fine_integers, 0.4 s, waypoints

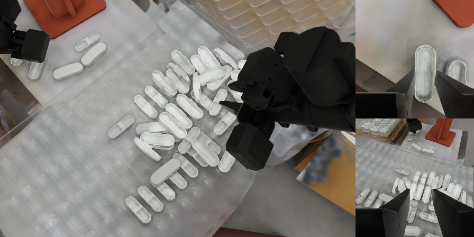R 216 -124 277, 46 60 -66, 80 -60 1, 26. L 499 271 30, 16 -6 -99, -38 -93 -1, 22. Camera 7 -19 829, 32 -4 -95, -17 -99 -2
21608,-12444,27717,-23017,-11487,-10466,2608,49910,27135,2991,30434,-5986,2659,2191

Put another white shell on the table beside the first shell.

21573,-12432,27735,-23004,-11492,-10465,2649,49901,27073,2316,30458,-5894,2631,1874
